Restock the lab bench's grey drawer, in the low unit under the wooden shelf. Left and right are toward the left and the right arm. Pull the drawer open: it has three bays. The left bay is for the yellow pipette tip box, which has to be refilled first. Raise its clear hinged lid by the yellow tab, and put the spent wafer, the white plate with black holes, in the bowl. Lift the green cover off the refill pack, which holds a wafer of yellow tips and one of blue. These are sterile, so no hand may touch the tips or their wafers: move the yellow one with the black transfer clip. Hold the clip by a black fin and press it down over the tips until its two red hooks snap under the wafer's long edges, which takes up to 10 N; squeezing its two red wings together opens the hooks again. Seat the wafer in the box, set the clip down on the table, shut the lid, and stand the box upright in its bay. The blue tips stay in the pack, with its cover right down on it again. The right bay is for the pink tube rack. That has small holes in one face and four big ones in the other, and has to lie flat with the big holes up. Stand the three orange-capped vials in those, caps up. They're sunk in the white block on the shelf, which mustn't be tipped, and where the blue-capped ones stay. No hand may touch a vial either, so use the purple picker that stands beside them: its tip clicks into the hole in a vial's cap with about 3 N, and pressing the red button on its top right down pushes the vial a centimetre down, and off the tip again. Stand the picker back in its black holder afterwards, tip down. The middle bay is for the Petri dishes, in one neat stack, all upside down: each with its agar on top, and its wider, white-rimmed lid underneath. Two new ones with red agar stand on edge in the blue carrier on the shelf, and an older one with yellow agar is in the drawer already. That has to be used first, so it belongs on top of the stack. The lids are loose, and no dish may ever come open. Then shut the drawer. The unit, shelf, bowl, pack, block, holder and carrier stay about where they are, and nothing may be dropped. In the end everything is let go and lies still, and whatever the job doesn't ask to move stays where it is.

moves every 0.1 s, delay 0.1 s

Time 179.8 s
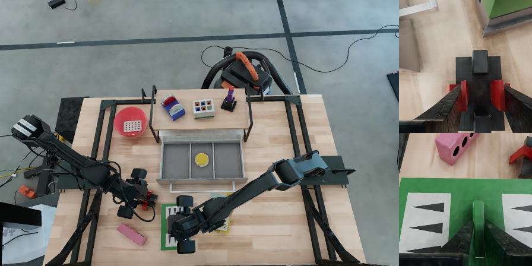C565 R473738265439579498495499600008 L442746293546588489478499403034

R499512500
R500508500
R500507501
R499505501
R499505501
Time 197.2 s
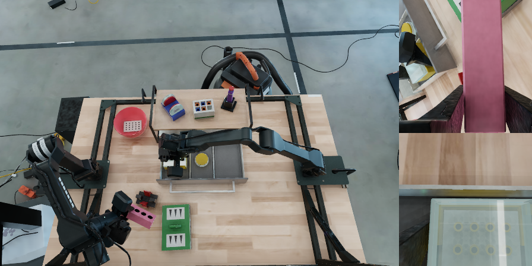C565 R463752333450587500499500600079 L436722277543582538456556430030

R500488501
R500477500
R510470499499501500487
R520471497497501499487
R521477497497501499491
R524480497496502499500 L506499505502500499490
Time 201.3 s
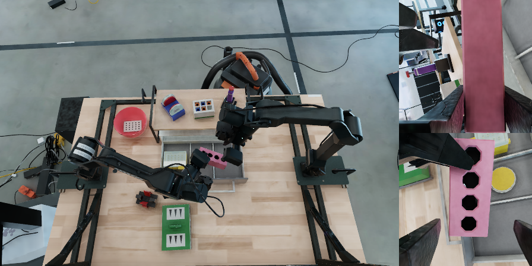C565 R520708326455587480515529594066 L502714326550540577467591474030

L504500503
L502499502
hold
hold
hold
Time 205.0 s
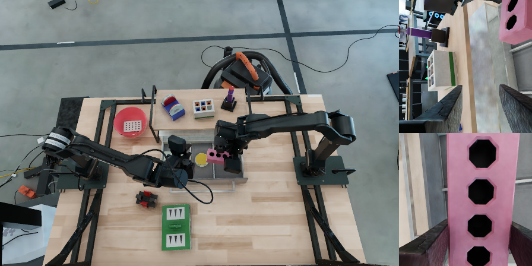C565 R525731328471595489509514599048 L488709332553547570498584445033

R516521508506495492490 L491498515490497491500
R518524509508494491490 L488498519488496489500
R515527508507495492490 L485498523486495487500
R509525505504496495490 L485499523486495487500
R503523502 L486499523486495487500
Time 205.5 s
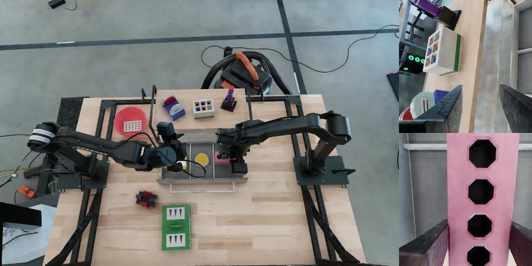C565 R533744332485599499500501600048 L481707343557551564520567429033

R502523501 L486499523486495487500
R500522500 L485498523486495487500
R501521501 L486498523486495487500
R500513500 L486498523486495487500
R501505500 L486498523486495487500
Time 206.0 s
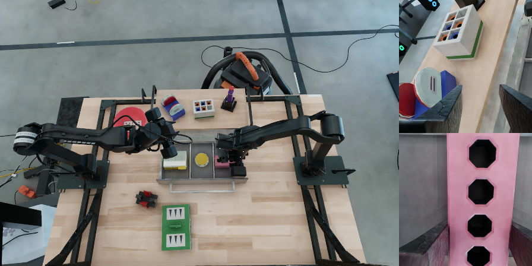C565 R533753332486599499499501600048 L475707354562553558538544419033

L485497522486495487500
L487498520487495488500
R501501499 L491499514491497492500
R500501500 L493499511493498494500
L493499510494498494500
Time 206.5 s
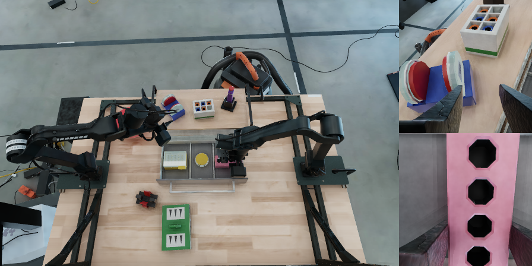C565 R533753332486599499499501600048 L468705364567552552552517416033

L494499510494498495500
L495499508495498495500
L496499507496499496500
L497500505497499497500
L497499504497499498500
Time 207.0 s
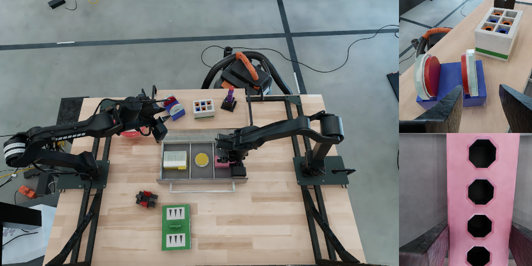C565 R533753332486599499499501600048 L466705368570552550555506417033

L498500503497499498500
L498499504497499497500
L498499504498499497500
L498500503
hold
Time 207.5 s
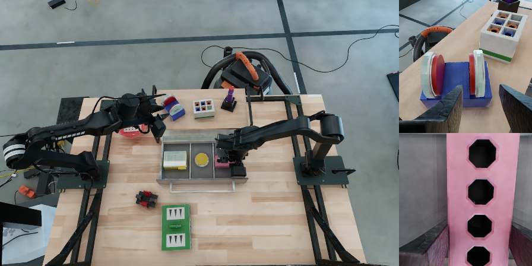C565 R533753332486599499499501600048 L465705370570551549557501418033

hold
hold
hold
R501500500500500500514 L507507505499500499500
R501500500500500500510 L514513508
R500501500500501499509 L517516511
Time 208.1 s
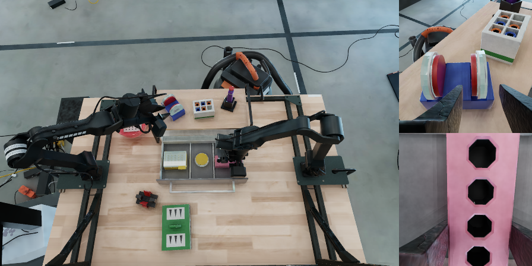C565 R533754332486599499499501600058 L467707371571551549557499418033

L517516512500500499500
L513511509
L508508507
R501488499 L504503503500500500467
R500477500 L502501501500500500467
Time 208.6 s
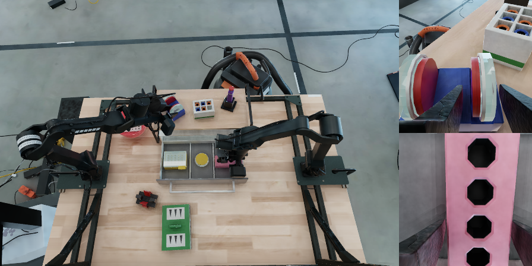C565 R533753332486599499499501600058 L472713375571550549557499418027

R487474496500500500460 L500500500500500500480
R476478492500500499460 L500499500500500500485
R473482491500500499460 L500500500500500500485
R471490491500500498473 L500499501500499500485
R468497490500500498487
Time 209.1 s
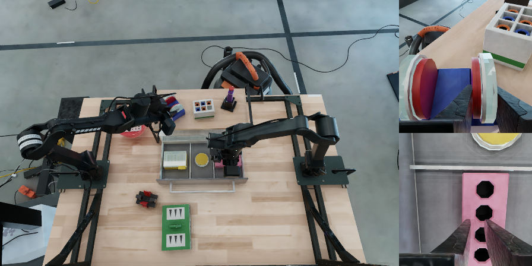C565 R524743329488599499499501600007 L473713375571550549557499418016

R465498490
R466503490500500498500
R466509491
R467512491500500497500
R471517492 L500489500
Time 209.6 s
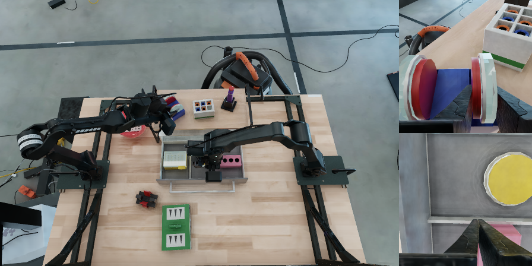C565 R507745324491600499499501600000 L473713375571550549557499418016

R474520495 L500478500
R485523500 L497476491503501501490
R495523506 L494481482506502503490
R500514510 L492492472508504505490
R500505512 L490501467509504507490
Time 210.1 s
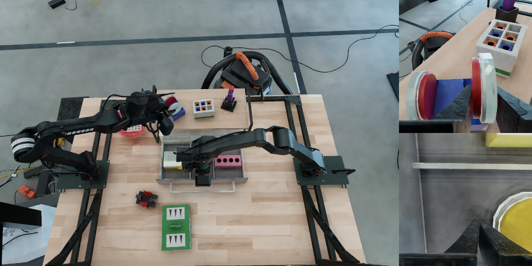C565 R499755324492600499499501600000 L472704370571550550556504417016

R500500513 L490505466510504507490
R500500513 L490504466510504507490
R499499513 L489504465510504507490
R499499513 L489503465510504507490
R500492505 L489505466511504508490
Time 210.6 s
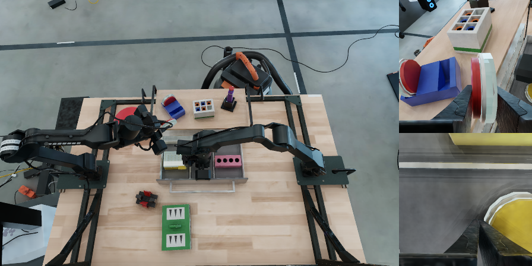C565 R499755330492600500499500600000 L467705353569549553547525415016

R500483498 L489505465511505508490
R500479495 L489504465510504507490
R500475494499495503540 L491504466511504507490
R500471492498490506540 L493504465512505508490
R501475493498491506540 L495504472510505507490
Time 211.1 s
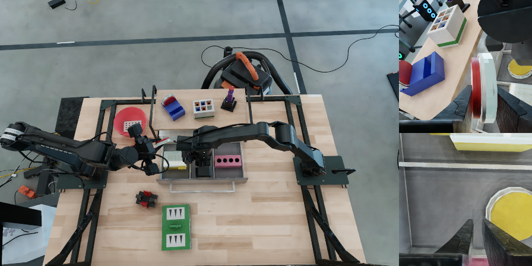C565 R500746330490599498496501600019 L462707335568547557535548419016

R502477494497489507540 L500503474511505507490
R502474494496486509532 L504505473514505508490
R501470493496483511518 L511506474516506510490
R501470492496483511505 L515506479516507510490
R501471492496484511500 L521506485516507510490
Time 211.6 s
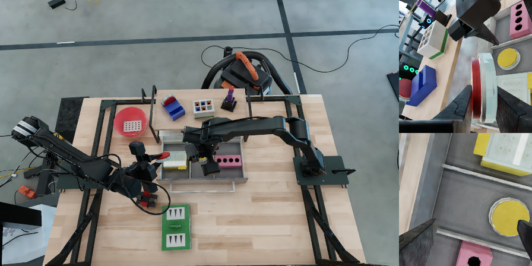C565 R500732327476596488472505596073 L464709322568543560518569430016

R502471493496484512500 L525506489516507510490
R502471492496483511500 L531505494516506509490
R502470493496483511500 L534505497516506509490
R502470493496484511500 L536506499516506510490
R502474493496486510500 L533506500515506509490
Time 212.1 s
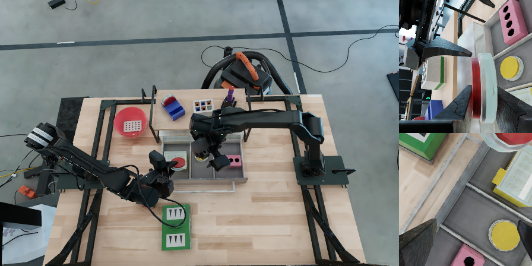C565 R501718323464589473445503584073 L478713318569537562497587451016

R501483495497491506500 L522504500510504506490
R501489497498494504500 L518503500508504504490
R501492498499496503500 L517502500507503504490
R501493499499496502500 L517502500508503504490
R500494498499497502500 L513501501506502504490
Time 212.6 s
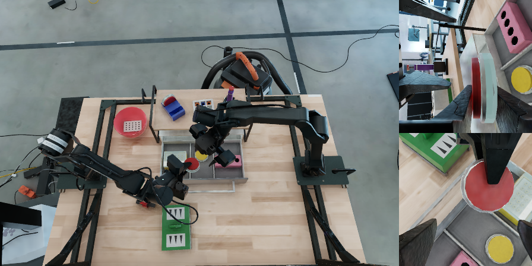C565 R501710321459584464434501576073 L489715318570534563484593468016

R500496498 L510502500505502503490
R500498499 L508501500504502502490
L507502500503501502490
L505501500503501502490
L505501500
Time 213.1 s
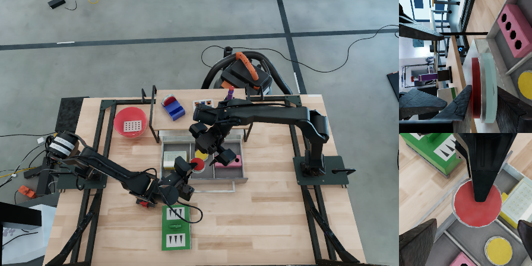C565 R501709321459583462433500574073 L494716318570532563480595475016

L505501500502501501490
L505501501502501501490
L504501500502501502490
L502500500
hold
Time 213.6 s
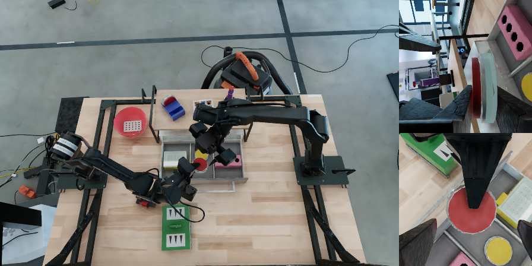C565 R501709321459583462433501574073 L496716318571532563477595478016

hold
hold
R498508495500499500500
R496517491
R493521490
R491520491
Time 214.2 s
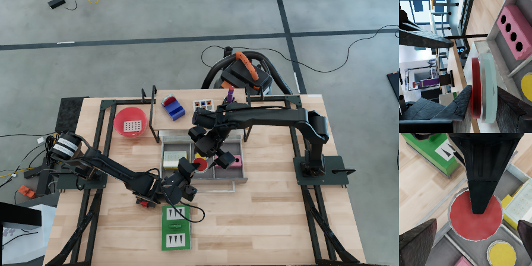C565 R500714318459583462432501573073 L496717318571532563476595479016

R493514494
R496510497
R499505499500500500460
R500503499500500500460
R500501500500500500460
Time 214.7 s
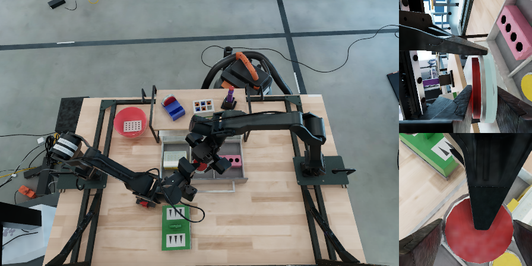C565 R498718317459583462432500573062 L496717318571532563476595479016

R500500500500500500460
R500500500500500500460
L500500501500500500517
L500500500500500499517
L500500499500500500514
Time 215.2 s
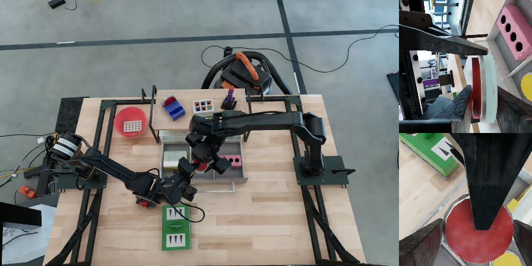C565 R498718317459583462432500573062 L496717318571532563477595478024

hold
hold
hold
hold
L491497492
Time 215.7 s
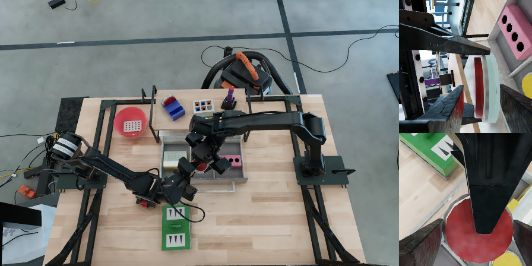C565 R498718317459583462432500573062 L496716318571532563477595478031

L482494483
L473493482
L468493485
L467493486
R500502501501497500490 L466494494498499499500
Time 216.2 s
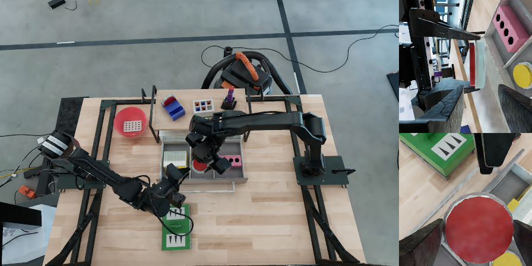C565 R498718317459583462432501573062 L484713310571532563477595479031

R501505501502495499490 L464496502497498498500
R501506501503493499490 L463497506496498498500
R501509502505489498490 L471496517491496495500
R501514504506485497490 L478496528486494492500
R502516504507482497490 L487497534484493490500
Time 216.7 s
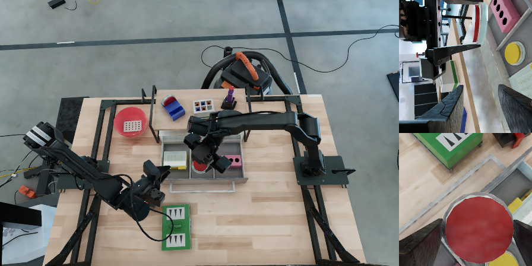C565 R498722317466586461423499564062 L469710314570534563483593468031

R502516504507481497490 L492497533484493490500
R502516504507481497490 L494497533485493490500
R502516505507482497490 L494497534484493490500
R501516505507482497490 L495498534484493489500
R501516505507482497490 L495497533484494489500
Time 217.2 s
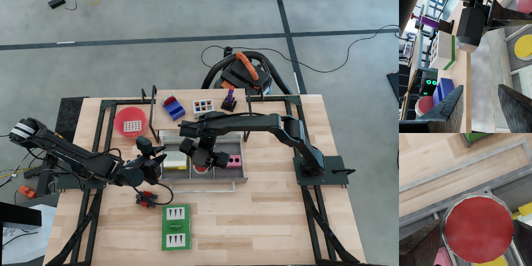C565 R499730320483591463407498536062 L465709331568539562504582443031

R502515504507481498490 L494497532484494490500
R502516504507481497490 L494497533485494490500
R501520504507483497490 L494497533485493490500
R501525504506485498490 L494496533484493489500
R501530503504491499490 L495495532484493489500
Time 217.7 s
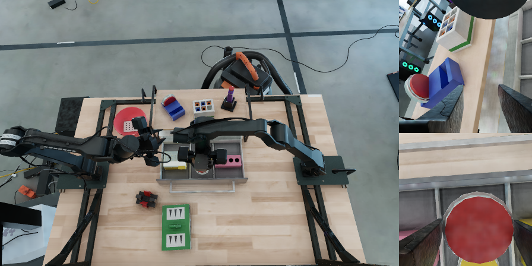C565 R500739322499595470400500506062 L462707348568544559526561425031

R500533501502496499490 L495496532484494490500
R499528500 L494496533485494490500
R499521500 L494495533485494489500
R499517500 L494496532484494489500
R500515501 L495496530485494491500
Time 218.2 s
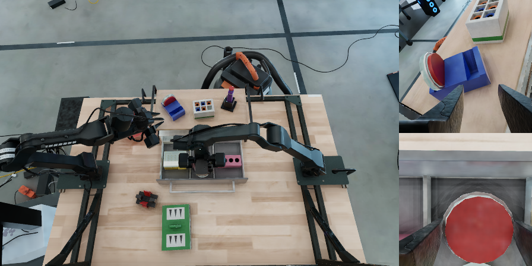C565 R500752323501596473400501499062 L460706364569548554544531416031

R500510500 L497497520490496494500
R500504500 L498498515493497495500
L498498515493497495500
L497498515493497495500
L498499511494498496500
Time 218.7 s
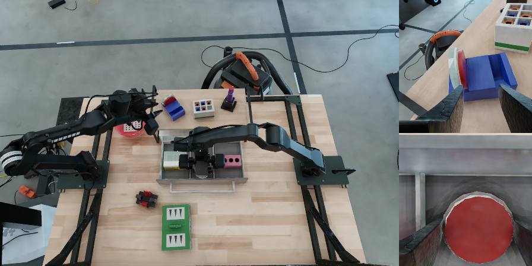C565 R500755323501596473400501499062 L458705374570549552554512416031

L499499509496498497500
L499499507496499498500
L499499506497499498500
L499499505497499498500
L499501505497499499500
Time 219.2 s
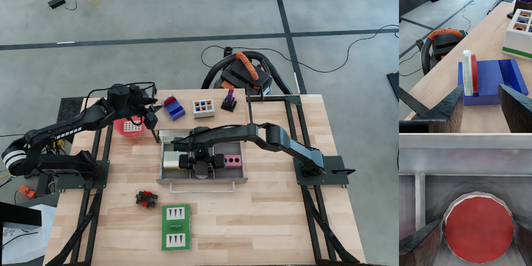C565 R500755323501596473400501499062 L457704378571550550556503417031

L499499505498499499500
L499499505498499498500
L500499504
hold
hold
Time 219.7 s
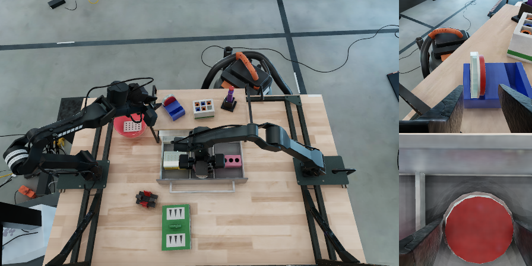C565 R500755323501596473400501499062 L457704381571550550557499418031

hold
hold
R500500500500500501514 L506508504
R500500500500500501509 L512516508
R500500500499500500507 L516519511
L517517513
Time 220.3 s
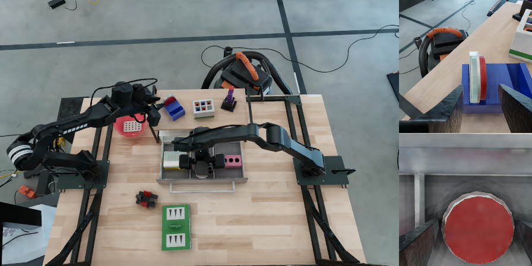C565 R500755323501596473400500499071 L460708383572550549557499418031

L513512510
L509507506
R501487500 L504502503500500500469
R501474500 L501501501500500500469
R500464500499504501500 L500499500500500499481
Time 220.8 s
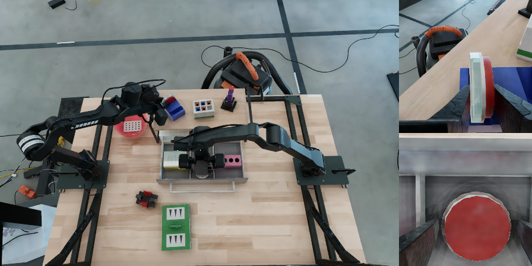C565 R500753323501596472400501500070 L465713386571550549557499418018

R501463500497508501500 L500500500500500500485
R501469500497509501500 L500501500500500500485
R501472499495513502500 L500499501500499500485
R501473499494517503500
R501472499493519503500
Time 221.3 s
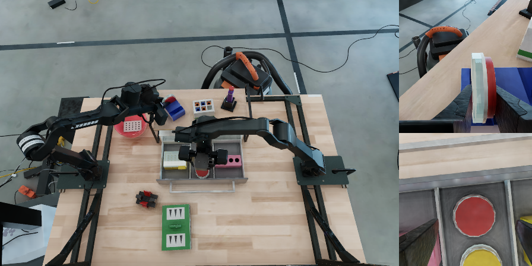C565 R501736322494594468401499515070 L465713386571550550558499418016

R502472499493519503500
R502472499493519503500 L500490499
R501472499492519503500 L500478499
R500472499492519504500 L498475491499499498490
R501472499493519504500 L497480482496498496490
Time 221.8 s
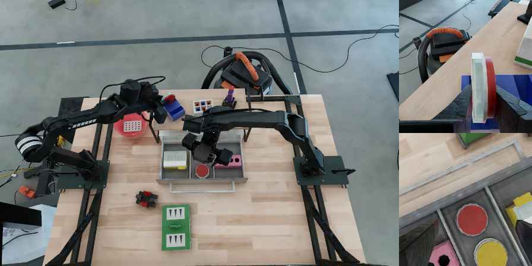C565 R501723322477589462412497547070 L465708385571550550558499418016

R501476500494516503500 L496491472493496494490
R501480499495513502500 L495499466492495492490
R501483500495512502500 L494504464492494492490
R501490500497507501500 L497502478495496495490
R500493500498505500500 L497501478495497495490
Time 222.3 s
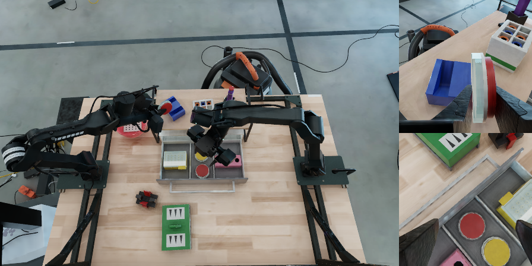C565 R501712321463585462427499568070 L463705371572548550563484424016

R500492500498505501500 L495502471493496493490
R500490500497506501500 L494504463491494492490
R501494500498504501500 L496502478494496495490
R501498500 L496502478494496495490
L495502471493495493490
